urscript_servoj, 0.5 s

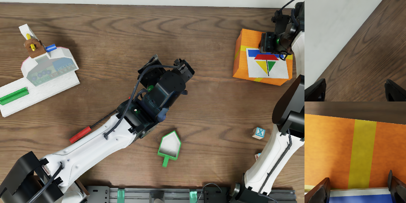R joints -18 131 112 -48 -6 -14, 521 -403 95, 40 -2 -92, -6 -100 0, 60. L joints -48 87 60 -5 -36 27, 366 -4 232, 90 -11 -43, -39 -63 -67, 62. Camera 27 30 892, 33 -1 -95, 1 -100 2
servoj([-0.3214, 2.2852, 1.9500, -0.8308, -0.1080, -0.2357]) # right
rq_move(98) # right
servoj([-0.8326, 1.5219, 1.0438, -0.0835, -0.6278, 0.4723]) # left
rq_move(91) # left

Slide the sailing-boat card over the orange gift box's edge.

servoj([-0.3113, 2.2691, 1.8901, -0.8511, -0.0917, -0.2428]) # right
rq_move(97) # right
